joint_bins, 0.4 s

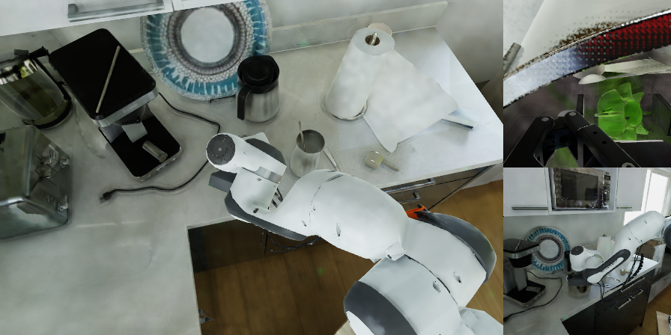R joints 2 23 -5 -108 -33 138 85, 675 -102 27, 18 -39 -90, 90 44 -1, 68. Camera 305 210 930, 35 -29 -89, -65 -76 -1

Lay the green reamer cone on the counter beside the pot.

128 128 128 127 128 129 128 67
